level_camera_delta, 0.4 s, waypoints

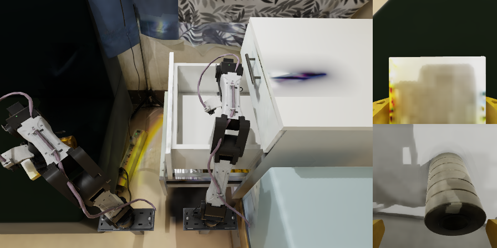R 200 734 547, 25 97 4, -20 2 98, 93. L -493 714 296, -39 89 -23, -68 -11 72, 75. Camera 1164, 2 84 55, 100 -2 0

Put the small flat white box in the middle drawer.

R442386416543549524501 L607419546513559519495
